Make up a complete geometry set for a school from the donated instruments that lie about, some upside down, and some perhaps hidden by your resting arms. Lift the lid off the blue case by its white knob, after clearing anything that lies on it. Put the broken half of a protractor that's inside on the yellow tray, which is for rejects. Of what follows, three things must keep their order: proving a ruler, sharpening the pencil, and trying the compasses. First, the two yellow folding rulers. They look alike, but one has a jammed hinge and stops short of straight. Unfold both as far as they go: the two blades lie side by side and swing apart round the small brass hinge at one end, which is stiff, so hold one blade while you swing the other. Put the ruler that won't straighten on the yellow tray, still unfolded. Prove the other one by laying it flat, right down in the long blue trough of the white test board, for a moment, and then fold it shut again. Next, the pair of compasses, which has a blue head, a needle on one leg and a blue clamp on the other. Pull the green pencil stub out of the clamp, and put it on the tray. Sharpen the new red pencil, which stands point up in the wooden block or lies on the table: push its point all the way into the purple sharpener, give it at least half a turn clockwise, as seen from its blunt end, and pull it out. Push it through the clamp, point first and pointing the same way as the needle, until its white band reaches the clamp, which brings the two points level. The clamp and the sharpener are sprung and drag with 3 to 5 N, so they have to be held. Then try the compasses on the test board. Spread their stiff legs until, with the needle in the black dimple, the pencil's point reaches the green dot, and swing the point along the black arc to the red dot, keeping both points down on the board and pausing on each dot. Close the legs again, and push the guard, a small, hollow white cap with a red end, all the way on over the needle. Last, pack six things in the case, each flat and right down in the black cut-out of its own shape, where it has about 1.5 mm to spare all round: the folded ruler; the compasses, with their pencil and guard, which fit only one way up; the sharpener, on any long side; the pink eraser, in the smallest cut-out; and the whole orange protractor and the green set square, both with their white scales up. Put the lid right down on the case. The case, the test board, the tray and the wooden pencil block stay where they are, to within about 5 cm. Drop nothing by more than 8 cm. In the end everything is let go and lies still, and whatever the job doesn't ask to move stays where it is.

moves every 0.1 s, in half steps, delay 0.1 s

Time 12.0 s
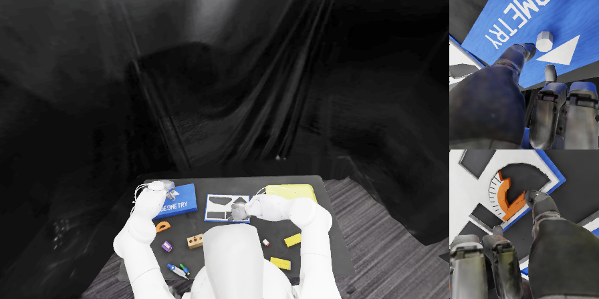C548 R511799391497593536600505494055e574695342 L415785420500600500480500598026e415696327

R500508502
R500506500e484496503
R500506500e484494503
R498504502
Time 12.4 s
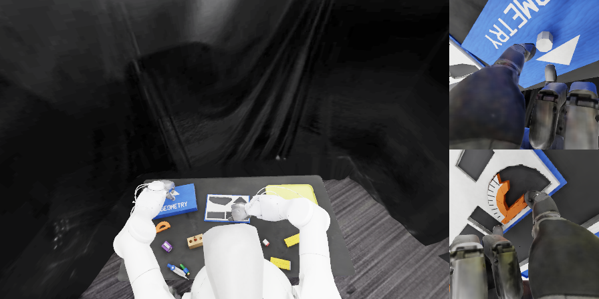C548 R511801391497593536600505494055e572695343 L415785420500600500480500598026e415696327

R498506502
R500508502
R500506500
hold
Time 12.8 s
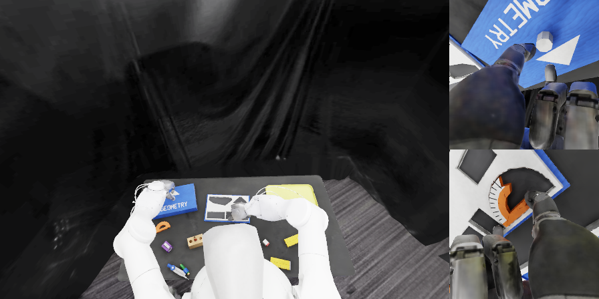C548 R511802392497593536600505494055e571696343 L415785420500600500480500598026e415696327

hold
hold
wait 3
R500500500500500498460
R500500500500500498460
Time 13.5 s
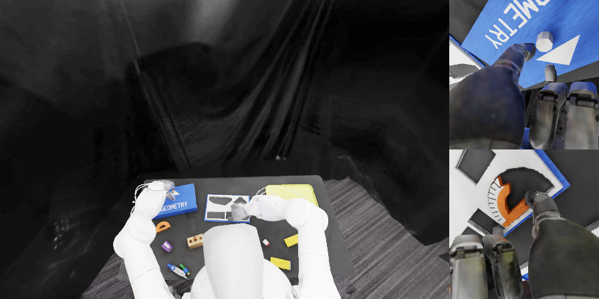C548 R511802392497593536600505494052e571696343 L415785420500600500480500598026e415696327

R500500500500500500460
R500500500500500500460
R500500500500500500460
hold
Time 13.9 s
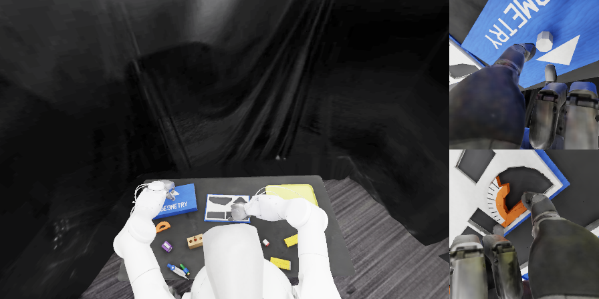C548 R511802392497593536600505494048e571696343 L415785420500600500480500598026e415696327

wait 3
R500486500
R500472500
R523460508500516500462
R549454514500532500492
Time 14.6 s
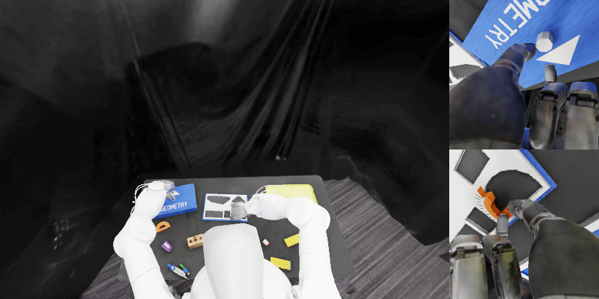C548 R512798392498594535600505492005e573693343 L415785420500600500480500598026e415696327

R586472526502552500500
R612494530502568500500
R500500500500500500500
R500500500500500500500
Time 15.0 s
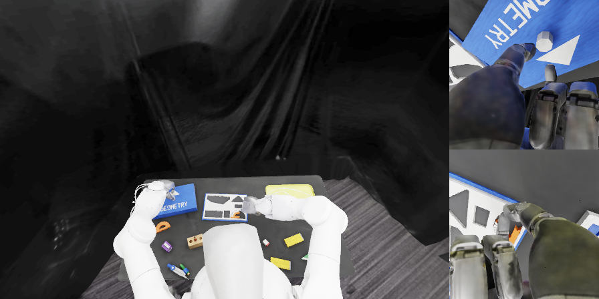C548 R526793396509593535592505462000e584687340 L415785420500600500480500598026e415696327

R530500507500522500500
R522500506500510500500
hold
hold
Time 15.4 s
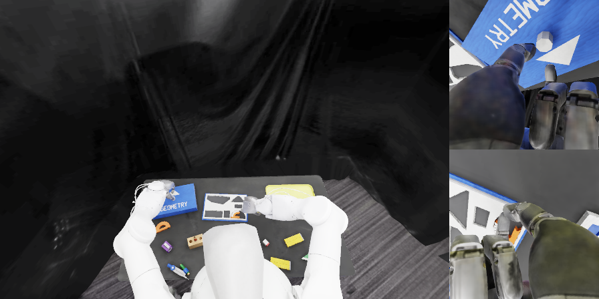C548 R528793396511593534591505458000e584688340 L415785420500600500480500598026e415696327

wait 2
R459500486502476500540
R420498475502452502540
R408498470500446502539
R410500470500448502522
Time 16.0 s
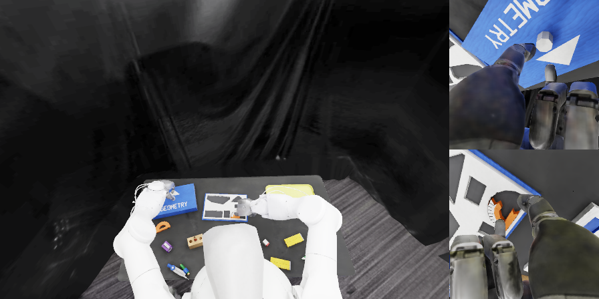C548 R519793393503593536597506475034e580688341 L415785420500600500480500598026e415696327

R447500483500470502509
R488500495500494500500
hold
hold
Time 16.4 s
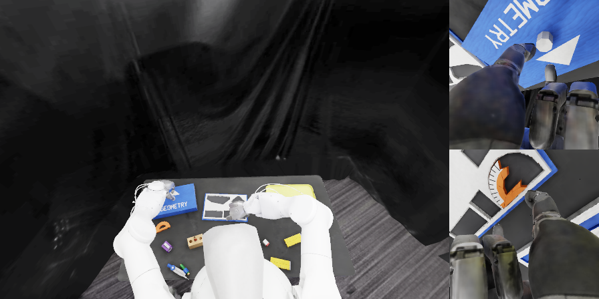C548 R508793389494593535600507497055e573690343 L415785420500600500480500598026e415696327

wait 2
R500506504
R499514508
R497516506
R498512504500500498500
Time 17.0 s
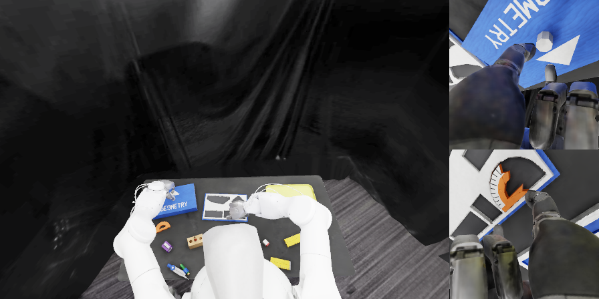C548 R508795391495593536600507497055e572691343 L415785420500600500480500598026e415696327

R498510502
R498510502498502498500
R500510502
R500506502
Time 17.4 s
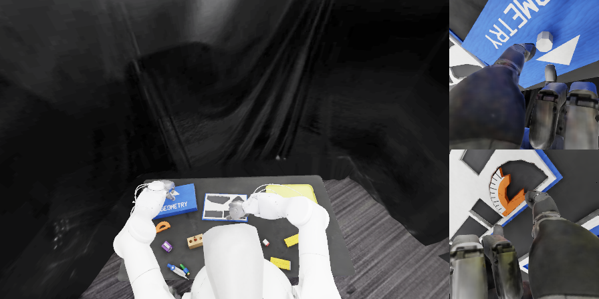C548 R508797392496593536600505496055e571693343 L415785420500600500480500598026e415696327

R498506502
R498508500
R498508500
R498506502
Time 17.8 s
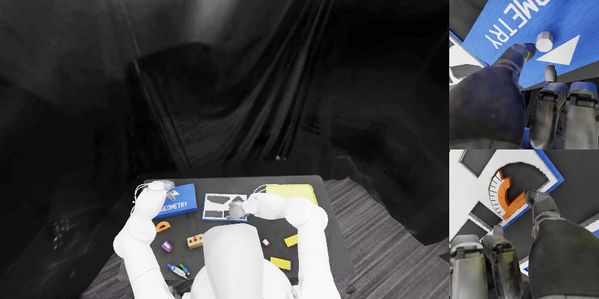C548 R508798392496593536600505496055e570694343 L415785420500600500480500598026e415696327

R498506500
R498506500
R500506502
R500508502
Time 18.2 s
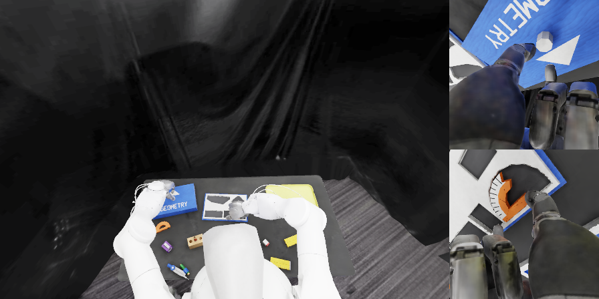C548 R508799393496593536600505496055e569696343 L415785420500600500480500598026e415696327

R498508500
R498504500
R498504500
R498506500
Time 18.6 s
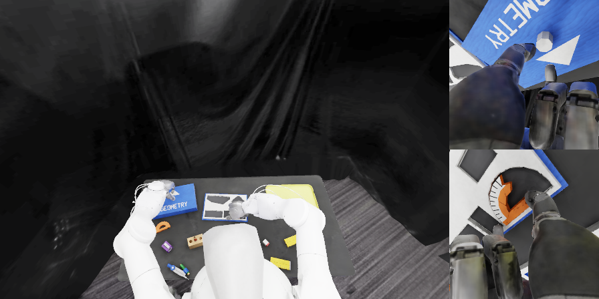C548 R508801393496593536600505496055e569697343 L415785420500600500480500598026e415696327

R498506500
hold
hold
hold
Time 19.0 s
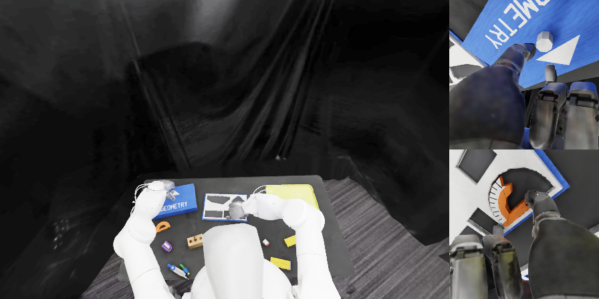C548 R508802393496593536600505496055e568698343 L415785420500600500480500598026e415696327

hold
R500500500500500500460
R500500500500500500460
R500500500500500500460
R500500500500500500460
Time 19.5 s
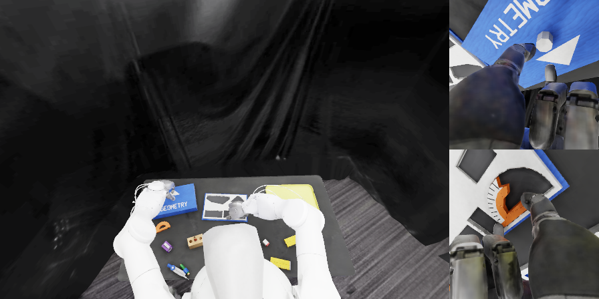C548 R507801394496593535600506496045e568698343 L415785420500600500480500598026e415696327

R500502500500500500460
hold
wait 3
R500486498
R500472498
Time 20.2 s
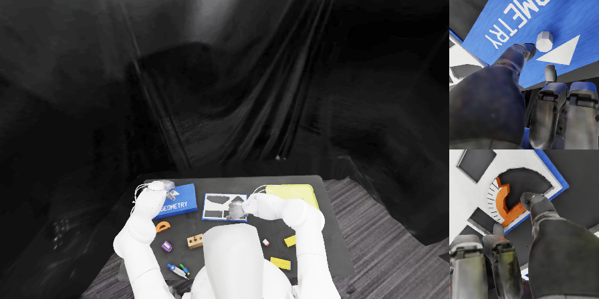C548 R507801393496593535600505496044e569697343 L415785420500600500480500598026e415696327

R522460506500506500460
R541452510502514500500
R579472515502526500500
R605494519500532500500
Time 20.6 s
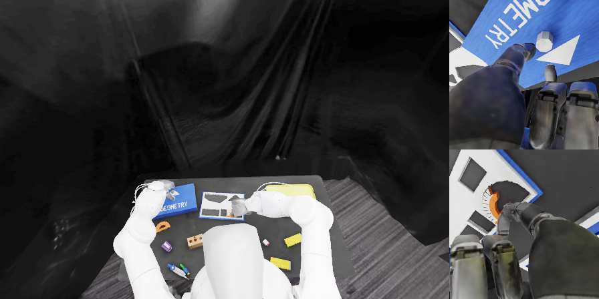C548 R514793394499593536599506489000e574690342 L415785420500600500480500598026e415696327

R500500500500500500500
R500500500500500500500
R526502502500508500500
R520500506
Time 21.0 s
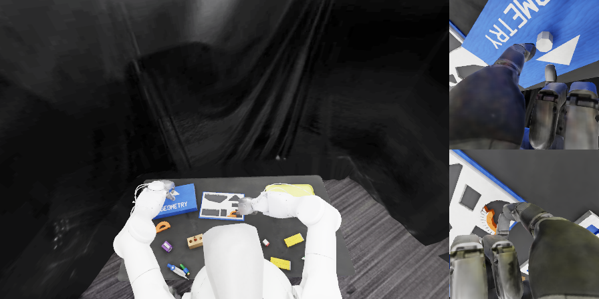C548 R522793395502593535598505481000e579689341 L415785420500600500480500598026e415696327

hold
hold
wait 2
R461500492500490502540
R419498485500480502540
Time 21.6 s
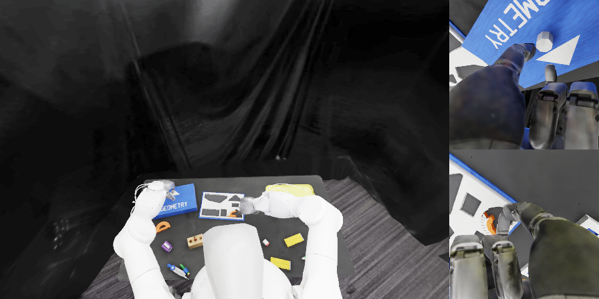C548 R521793395502593536598506481008e579689341 L415785420500600500480500598026e415696327

R405500481500476502539
R407500482500476502522
R447500487500486502509
R486500495
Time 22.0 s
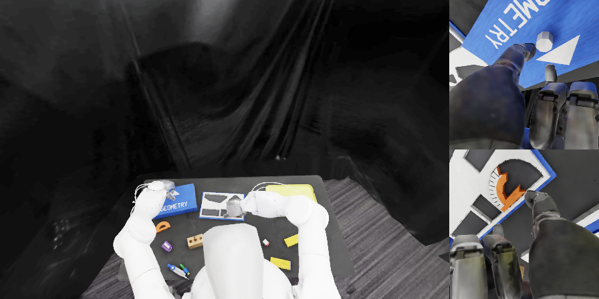C548 R503793392495593536600507496054e570691343 L415785420500600500480500598026e415696327

hold
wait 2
R502508502498500498500
R501514506
R500516504500502498500
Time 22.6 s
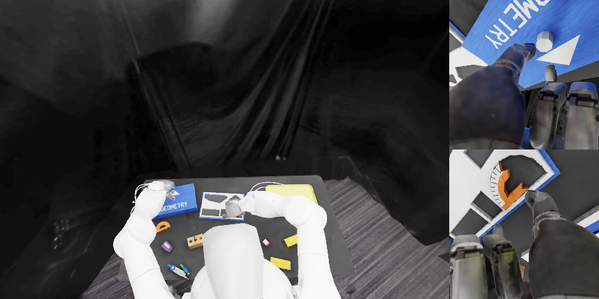C548 R503794392495593535600507497055e569692343 L415785420500600500480500598026e415696327

R498514502
R500512504
R500510504
R500510502498500498500
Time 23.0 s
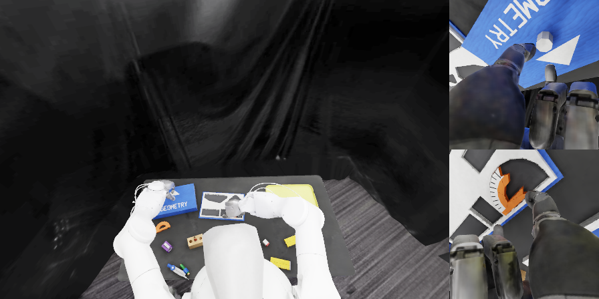C548 R503796393496593536600506496055e567695343 L415785420500600500480500598026e415696327

R500506500
R500506502
R500508502
R498506500
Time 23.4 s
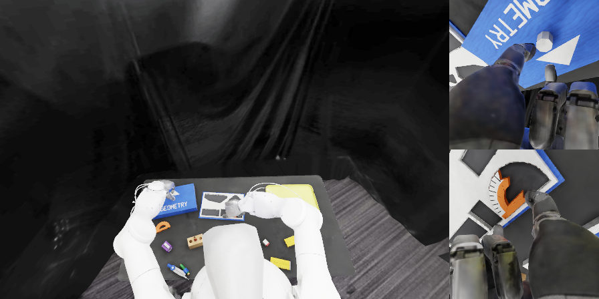C548 R503798394497594535600505496055e566696343 L415785420500600500480500598026e415696327

R498506502
R500506502
R500506502
R500506502
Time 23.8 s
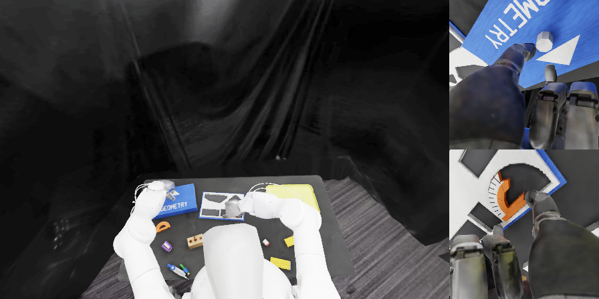C548 R503799395497594535600505496055e565697343 L415785420500600500480500598026e415696327

R498508500
R498508500
R498506500
R500504502
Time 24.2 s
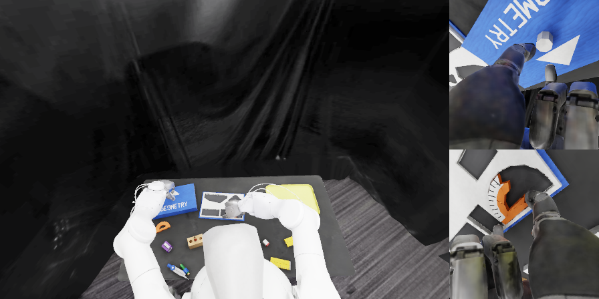C548 R503801395497594535600505496055e565699343 L415785420500600500480500598026e415696327

R500506502
R500504500
hold
hold
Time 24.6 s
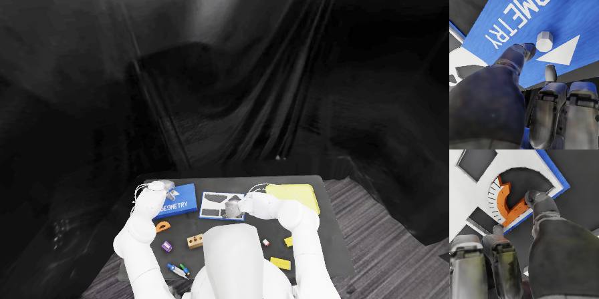C548 R503802395497594535600505496055e564700343 L415785420500600500480500598026e415696327

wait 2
R500500500500500500460
R500500500500500500460
R502500500500502500460
R502500498500502500460
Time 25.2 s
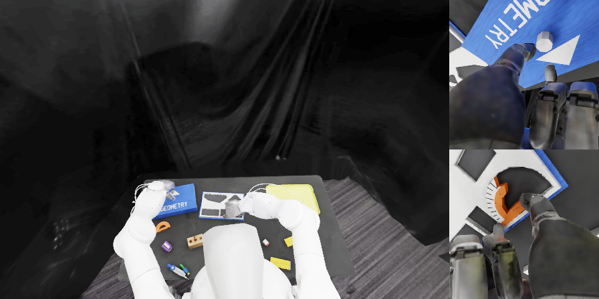C548 R503801395496594535600506496043e564699343 L415785420500600500480500598026e415696327

R502500498500500500460
R502500500500500500460
hold
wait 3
R500486500
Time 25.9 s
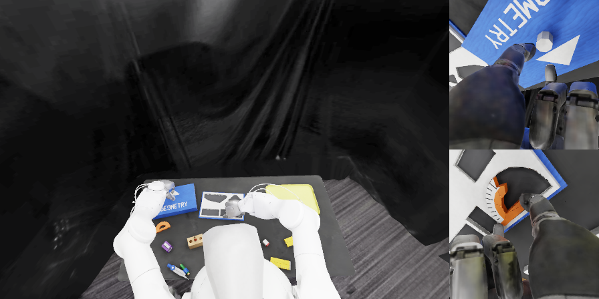C548 R503801395496594535600506495042e565699343 L415785420500600500480500598026e415696327

R500470500
R524458506502510500471
R549452510502522500500
R587470518500540500500
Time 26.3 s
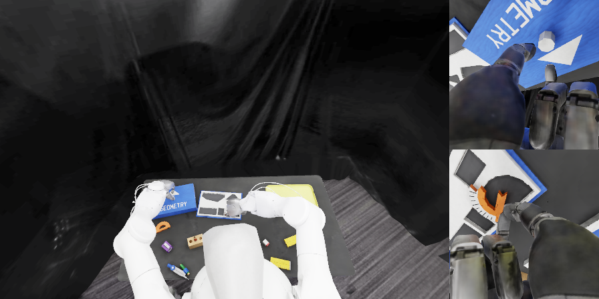C548 R507795395499594535599505490000e569694343 L415785420500600500480500598026e415696327

R500500500500500500500
R500500500500500500500
R518494500500514502500
R515494509502506500500
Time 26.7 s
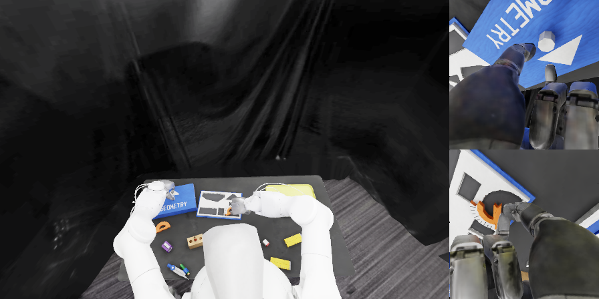C548 R513793396503594535598505480000e574690343 L415785420500600500480500598026e415696327

R498498502
hold
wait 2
R485500507491524507540
R473502514485546515540
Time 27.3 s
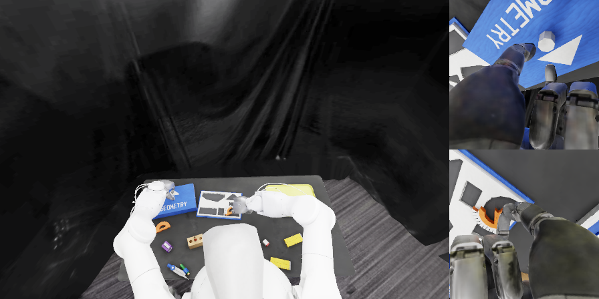C548 R514793396503594535598505479000e575690342 L415785420500600500480500598026e415696327

R469504513482550516536
R469506513482550516519
R469506513482550516508
R469504513482550516500
